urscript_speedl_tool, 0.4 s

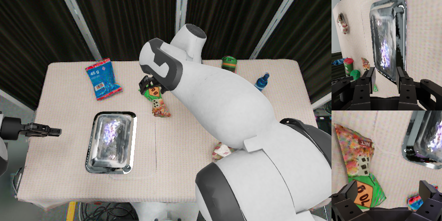R -47 772 412, -42 90 -13, -85 -44 -29, 85. L -396 754 235, 83 56 8, -56 82 6, 30. Camera 879, 1 92 39, 100 -1 0

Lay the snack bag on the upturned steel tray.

speedl(in_tool([-0.027, -0.009, -0.008, 0.07, 0.02, -0.03]), a=5) # right
rq_move(0) # right
speedl(in_tool([-0.001, 0.001, -0.001, 0.01, 0.00, 0.00]), a=5) # left
rq_move(164) # left
